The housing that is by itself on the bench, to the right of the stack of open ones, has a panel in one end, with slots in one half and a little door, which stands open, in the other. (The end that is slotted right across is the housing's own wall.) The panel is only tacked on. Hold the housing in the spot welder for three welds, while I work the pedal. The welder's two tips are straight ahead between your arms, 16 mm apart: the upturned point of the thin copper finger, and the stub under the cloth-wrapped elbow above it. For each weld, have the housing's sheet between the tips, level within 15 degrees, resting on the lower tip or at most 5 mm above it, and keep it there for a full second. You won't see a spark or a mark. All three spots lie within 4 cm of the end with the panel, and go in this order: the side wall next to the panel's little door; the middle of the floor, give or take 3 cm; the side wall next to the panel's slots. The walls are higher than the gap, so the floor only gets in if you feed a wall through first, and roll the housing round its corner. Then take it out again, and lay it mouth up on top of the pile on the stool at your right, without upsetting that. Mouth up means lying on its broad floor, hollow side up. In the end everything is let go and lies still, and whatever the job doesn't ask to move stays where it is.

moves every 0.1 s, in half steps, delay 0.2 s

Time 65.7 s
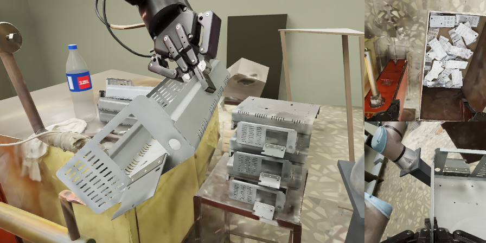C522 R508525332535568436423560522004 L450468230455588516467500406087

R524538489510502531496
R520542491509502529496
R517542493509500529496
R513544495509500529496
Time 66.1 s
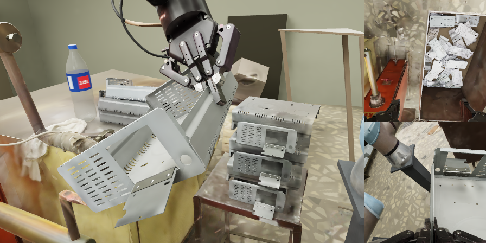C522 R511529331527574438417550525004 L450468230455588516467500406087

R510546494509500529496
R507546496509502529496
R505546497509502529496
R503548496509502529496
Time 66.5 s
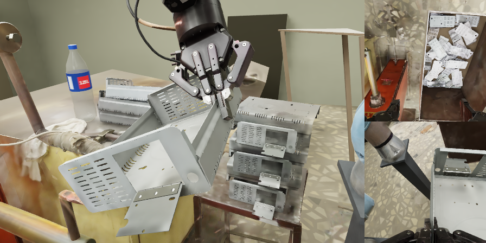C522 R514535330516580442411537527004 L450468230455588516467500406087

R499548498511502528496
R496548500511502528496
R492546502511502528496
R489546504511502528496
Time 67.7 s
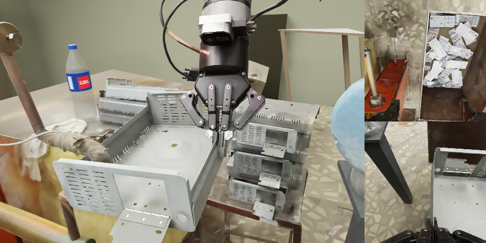C522 R512549331489587451405505531004 L450468230455588516467500406087

R483514510504500511496
R483512510503500510496
R483510510502500508496
R484508509501500506496
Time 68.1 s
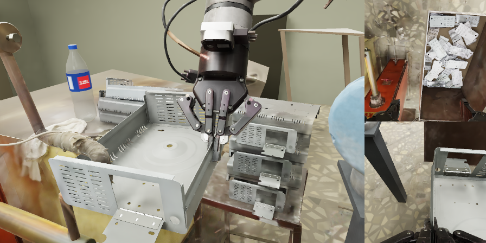C522 R510551332484587453405499531004 L450468230455588516467500406087

R485506506
R485506506
R487506505502500503496
R489504504
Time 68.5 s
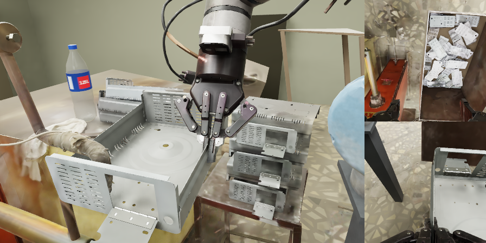C522 R508552333482587454405497531004 L450468230455588516467500406087

R491504505
R493506504
R493506504
R495506503
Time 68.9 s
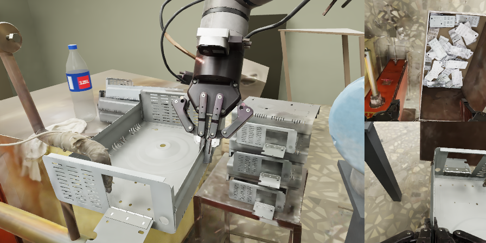C522 R507553333481587455405495530004 L450468230455588516467500406087

R494506501
R494506501
R494508501
R495508503
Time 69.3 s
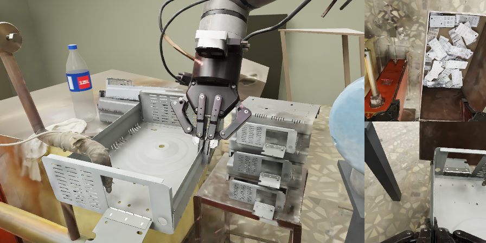C522 R506554334481587455405495530004 L450468230455588516467500406087

R495508503
R495506503
R495506503
R496504500
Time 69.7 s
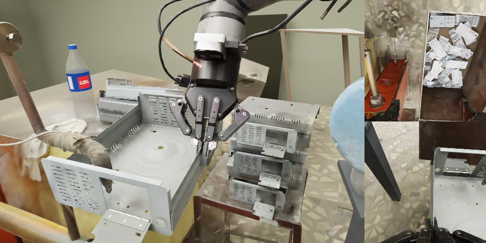C522 R505554334481587455405495530004 L450468230455588516467500406087

R496504500
hold
hold
hold
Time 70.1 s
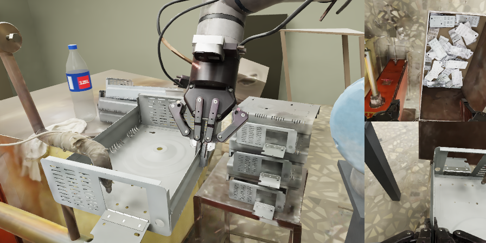C522 R505555334481587455405495530004 L450468230455588516467500406087

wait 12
R510494497
R521488493502500499496
R530484488500500496496
R536482482501500493496
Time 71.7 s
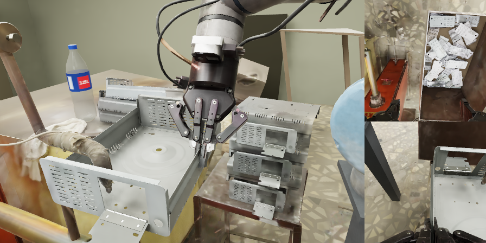C522 R505555334481587455405495531004 L450468230455588516467500406087

R538480481498500488496
R537476480496500484496
R534470483493500479496
R531464485492500477496
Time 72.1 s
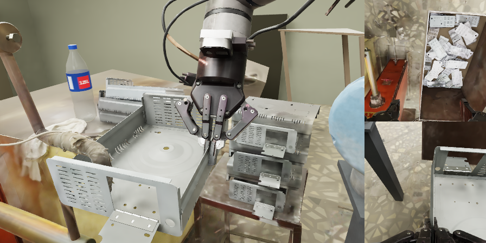C522 R508553332483587455405497530004 L450468230455588516467500406087

R525460488490500474496
R522456490490500474496
R517454493489500472496
R515452494489498472496
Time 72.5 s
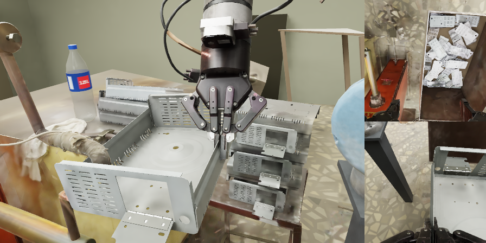C522 R513549330492587452405508530004 L450468230455588516467500406087

R511450499489498472496
R507450501491498471496
R503450501491498471496
R499450503491498471496
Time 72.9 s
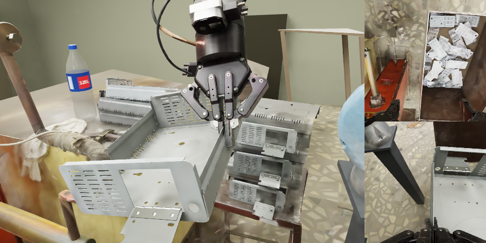C522 R515544329502585448407520529004 L450468230455588516467500406087

R495450503491498471496
R493450504491498471496
R490450506491498471496
R488452507491498471496
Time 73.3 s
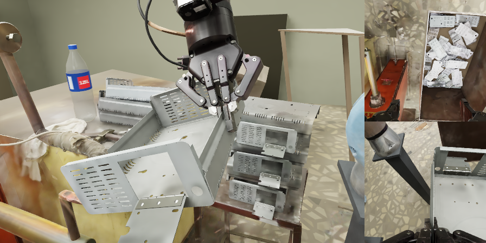C522 R515538329511583445409531528004 L450468230455588516467500406087

R484454509490498469496
R480454509490500469496
R478458510490500469496
R475458512490500469496
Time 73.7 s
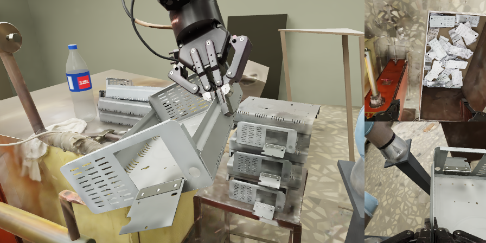C522 R514533330521578441413543526004 L450468230455588516467500406087

R472462511489498467496
R468464513489498467496
R467466514490498465496
R465468515490498465496
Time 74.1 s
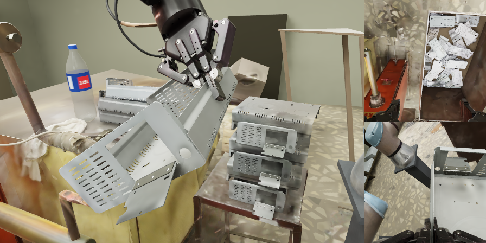C522 R511527331531572438420555523004 L450468230455588516467500406087

R464470513490498465496
R462470514490498465496
R462472514490498465496
R459474513490498465496
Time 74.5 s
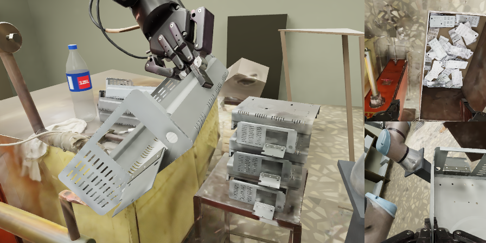C522 R507523333543563435430568520004 L450468230455588516467500406087

R459476513490498465496
R459478513491498466496
R459478513491498466496
R458478514491498466496
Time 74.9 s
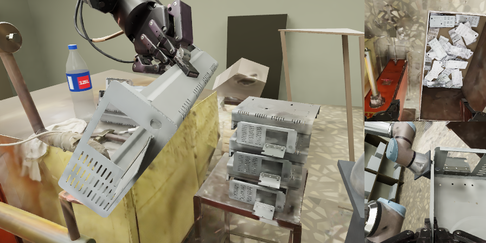C522 R502520335552553433440579516004 L450468230455588516467500406087

R458480514491498466496
R458482514491498468496
R467486511493498474496
R469488510494498476496
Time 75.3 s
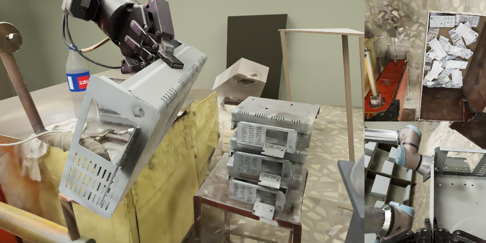C522 R497517336559543431451587512004 L450468230455588516467500406087

R472490511495498478496
R474490510494498481496
R474492510494498481496
R475492512495498482496
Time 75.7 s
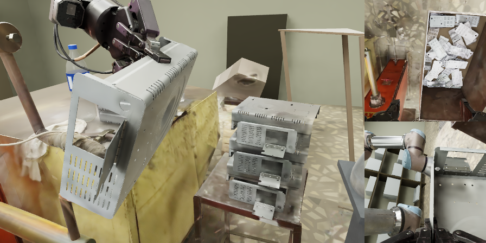C522 R493515338563534431461591509004 L450468230455588516467500406087

R476494511495498482496
R478494510496500484496
R483496507496500489496
R485498506496500489496
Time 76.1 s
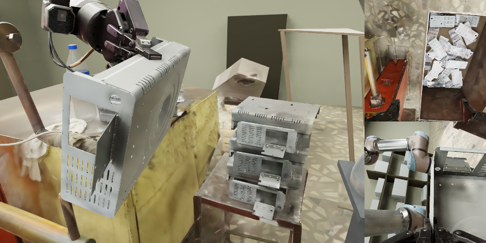C522 R490515339566529430467594507004 L450468230455588516467500406087

R485498506497500490496
R485498506497500490496
R487498505497500490496
R488498507497500490496
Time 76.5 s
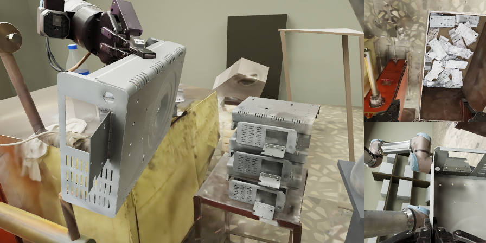C522 R488514340567524430472596505004 L450468230455588516467500406087

R490498506497500490496
R490498506496500493496
R491500505497498495496
R493500504497498495496
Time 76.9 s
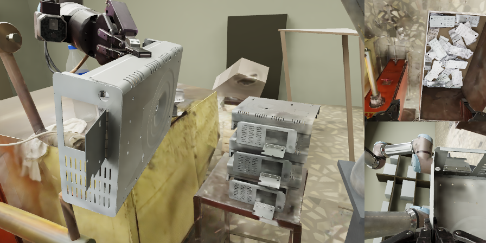C522 R486514341568520430476597504004 L450468230455588516467500406087

R493502504
R495502503497500495496
R495504503
R495504503499500494496
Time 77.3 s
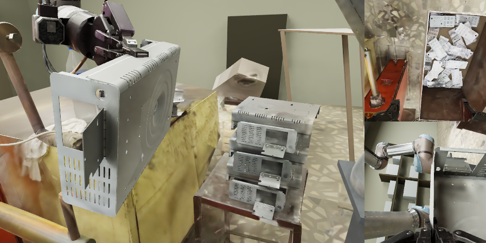C522 R485514341569518430477597503004 L450468230455588516467500406087

R493504504499500494496
R493504504499500494496
R493504504499500494496
R495504503
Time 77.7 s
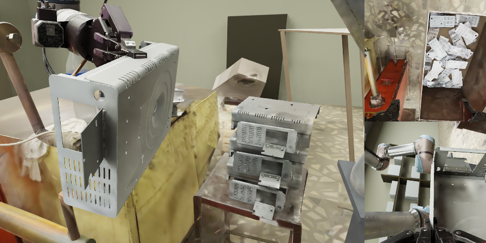C522 R485514341569516429479598503004 L450468230455588516467500406087

R495504503497500495496
R495502503
R497502502
hold
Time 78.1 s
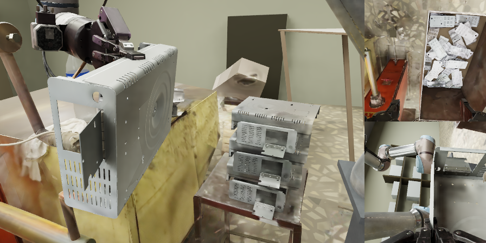C522 R484515342569515429481598502004 L450468230455588516467500406087

hold
hold
hold
hold
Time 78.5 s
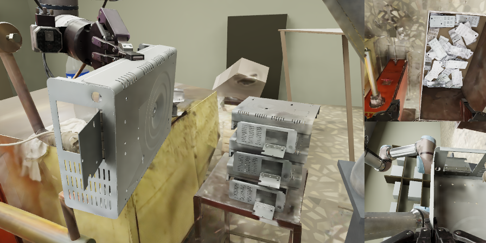C522 R484515342569513429482598501004 L450468230455588516467500406087

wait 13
R509494495500498500496
R518488492502496499496
R528488489502494499496
R536490487502490499496
R540494489500486500496
R544496494501482502496
R547496502501476502496
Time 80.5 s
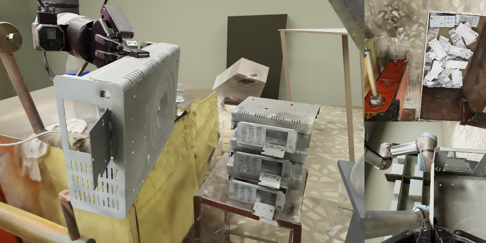C522 R486514341571513431483598501004 L450468230455588516467500406087

R546494509504470503496
R545494516504466503496
R543492520505464504496
R534494516504472503496
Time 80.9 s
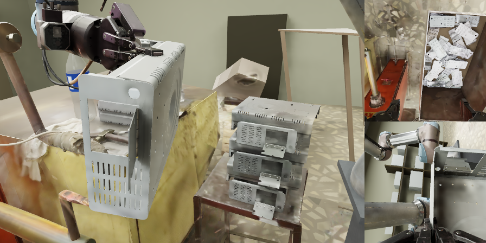C522 R492513341577514438482598500004 L450468230455588516467500406087

R530492518502472503496
R528490517502474503496
R525490516502476503496
R526484518503474505496
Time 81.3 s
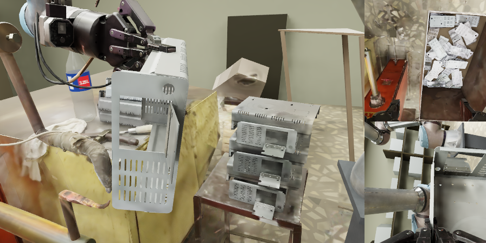C522 R496513343584516448481598500004 L450468230455588516467500406087

R524478519503472505496
R522470520503472505496
R520466519503474505496
R518460520503476505496
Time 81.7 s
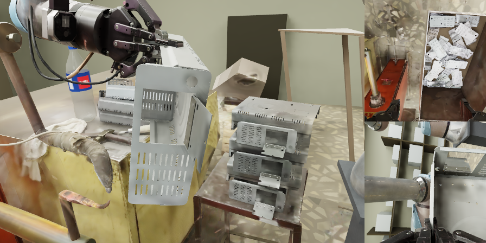C522 R499511345589518458479598498004 L450468230455588516467500406087

R515458519501476506496
R510466515500482504496
R508476510499488503496
R504486507501492502496
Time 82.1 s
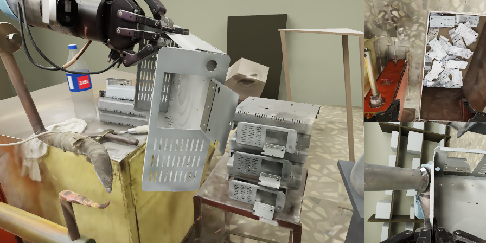C522 R502507347592521468477597497004 L450468230455588516467500406087

R502492503
R501496502
hold
hold
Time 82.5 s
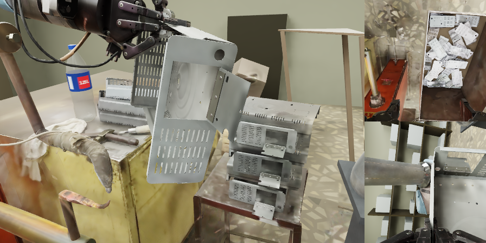C522 R502505348593522472476597496004 L450468230455588516467500406087

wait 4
R500504504498502501496
R502512520494508506496
R503526542491516512496
R507544571484524520496
R514562600479534528496
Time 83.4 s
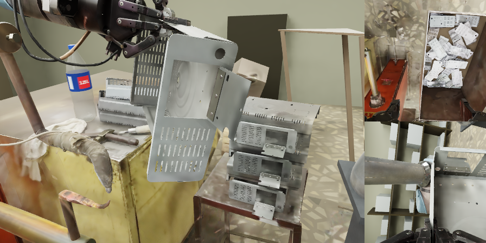C522 R502505349593522472475597496004 L450468230455588516467500406087

R524578631476542539496
R535592659473548547496
R551604682475554557496
R569614704475556566496
